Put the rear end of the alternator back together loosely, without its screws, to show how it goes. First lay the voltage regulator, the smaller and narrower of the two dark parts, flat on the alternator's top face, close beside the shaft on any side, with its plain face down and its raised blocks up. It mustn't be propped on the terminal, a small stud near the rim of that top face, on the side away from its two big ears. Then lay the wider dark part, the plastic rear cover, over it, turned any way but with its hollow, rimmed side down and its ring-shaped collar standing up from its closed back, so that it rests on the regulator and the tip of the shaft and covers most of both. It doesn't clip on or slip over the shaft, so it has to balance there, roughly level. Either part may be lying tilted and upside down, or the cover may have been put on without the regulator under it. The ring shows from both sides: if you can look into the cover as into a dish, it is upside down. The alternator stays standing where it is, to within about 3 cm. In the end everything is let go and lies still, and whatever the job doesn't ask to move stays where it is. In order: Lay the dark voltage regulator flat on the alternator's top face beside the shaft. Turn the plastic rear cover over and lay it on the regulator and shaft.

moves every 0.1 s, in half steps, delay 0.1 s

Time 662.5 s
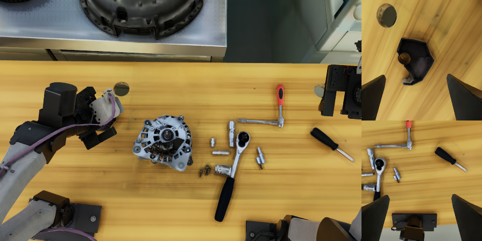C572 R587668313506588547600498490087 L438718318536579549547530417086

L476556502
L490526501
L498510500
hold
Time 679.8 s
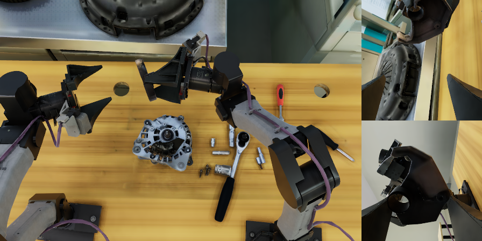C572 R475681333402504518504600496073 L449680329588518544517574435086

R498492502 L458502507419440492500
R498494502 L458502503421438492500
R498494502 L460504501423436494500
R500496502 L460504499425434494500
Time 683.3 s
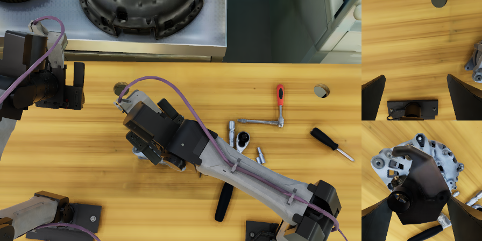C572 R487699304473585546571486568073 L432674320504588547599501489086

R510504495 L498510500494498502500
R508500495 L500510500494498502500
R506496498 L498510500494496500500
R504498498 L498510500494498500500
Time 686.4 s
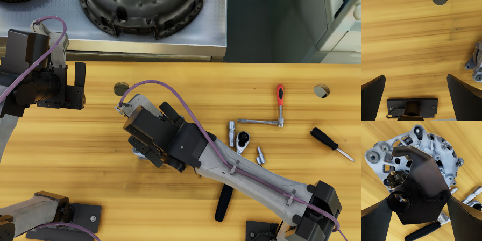C572 R489701303477586546571482569073 L432675320503590544599501490086

R496518498496512496490
R496520498496512496490
R492518503496510498490
R490516505498508500490
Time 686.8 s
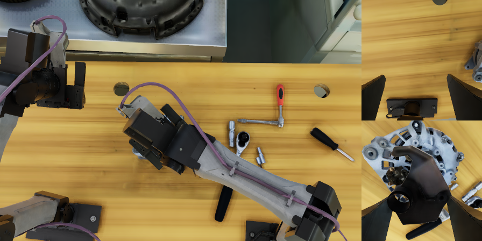C572 R490701302479586546573482566073 L432675320503590544599501490086

R490516505498506498490
R490516505
R490516505
R490516505
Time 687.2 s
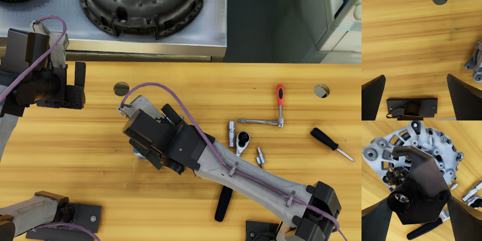C572 R490701302479586546573482566073 L432675320503590544599501490086

R490516505
R490516505
R490512505
R492506505
R494500502
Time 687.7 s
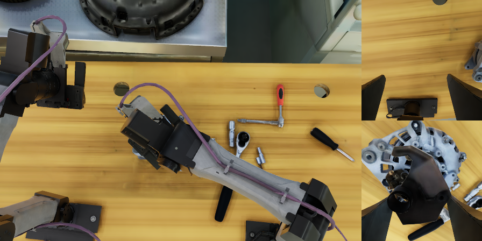C572 R489704302482587545574482565073 L432675320503590544599501490086

R496496502
R496496502
R494496502
R496498502
R496498502
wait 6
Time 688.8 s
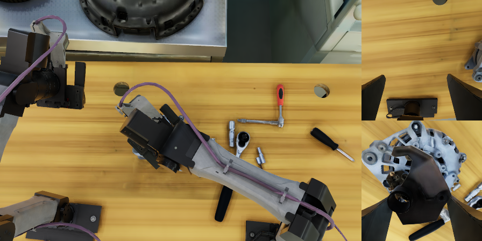C572 R489703303481587546574482565073 L432675320503590544599501490086

hold
R500504500
R498506500
R500510500498500498490
R500514500
R498516500498500496490
R500516500
R498516500
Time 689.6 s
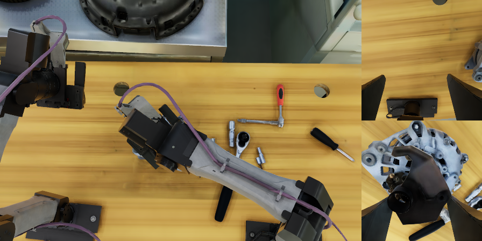C572 R489705303482587545574482565073 L432675320503590544599501490086

R500518500498500496490
R500522500496500494490
R500526500496500494490
R502528500495500492490
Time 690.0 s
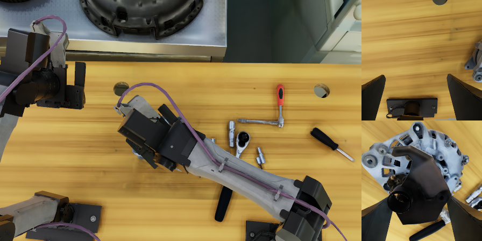C572 R488705303482587545574482565073 L432675320503590544599501490086

R500500500500500500490
hold
hold
hold
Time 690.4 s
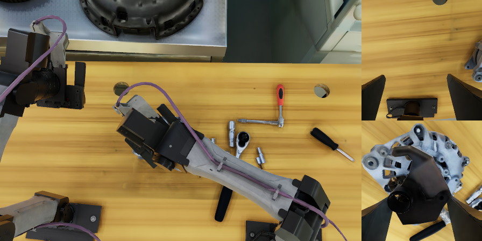C572 R488705303482587545574482565073 L432675320503590544599501490086

R502500500500500500514
R502500500500500500514
R502500500500500500513
hold
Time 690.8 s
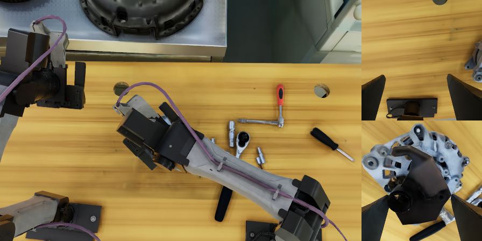C572 R488705303482587545574482565086 L432675320503590544599501490086

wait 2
R502490498502500502500
R504480498502500506500
R506466498505500510500
R506450496507500514500
R520430495509502517500
R530416496509504519500
R554424498505512514500
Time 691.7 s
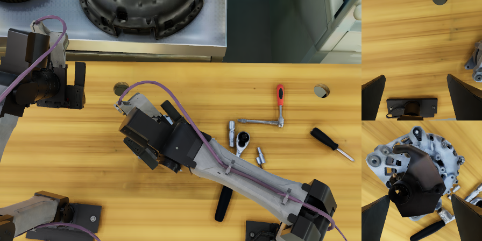C572 R489697303477584548575484564086 L432675320503590544599501490086

R572438503499516508500
R583448512494522506500
R559458512496516506500
R557462508497516510500
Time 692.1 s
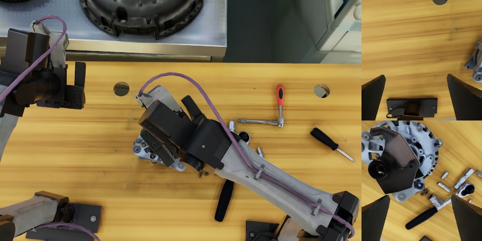C572 R501691304483586549581484557086 L432675320503590544599501490086

R565464505497516510500
R583466504495520510500
R566476499495516508500
R568492495490516507500
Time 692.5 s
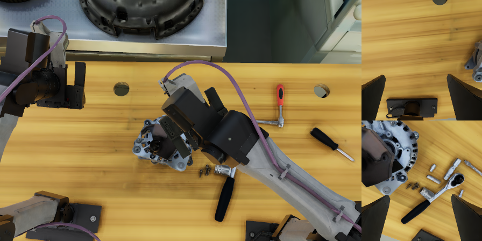C572 R512684306485585551587487548086 L432675320503590544599501490086

R576506494486518505500
R590506495484522507500
R568502493488516507500
R566502491489516509500
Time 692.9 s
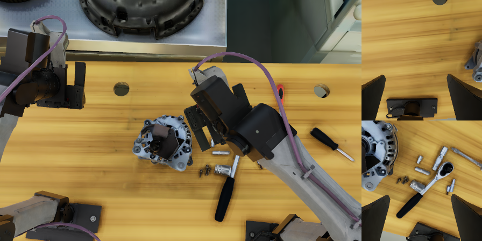C572 R525684308491587549593489536086 L432675320503590544599501490086

R572508491488516507500
R582510492486518507500
R564506491490510507500
R553506490490506507500
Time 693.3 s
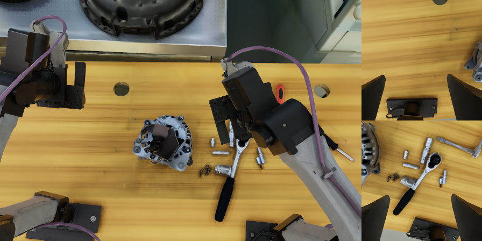C572 R537684309495588546597493524086 L432675320503590544599501490086

R547508488490504505500
R545510489490504505500
R537508487492502505500
R529508486492500505500
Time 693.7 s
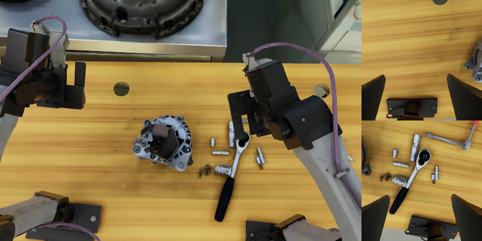C572 R545685309497590544598494517086 L432675320503590544599501490086

R523506486494498504500
R515506485494496504500
R513506485494496504500
R515506485494498504500
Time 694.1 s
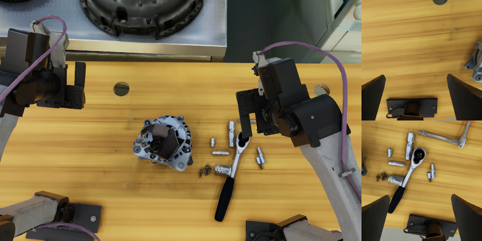C572 R549685309498590543599495515086 L432675320503590544599501490086

R517506487494498504500
R519506487496498504500
R513506487496498504500
R507506485496496504500
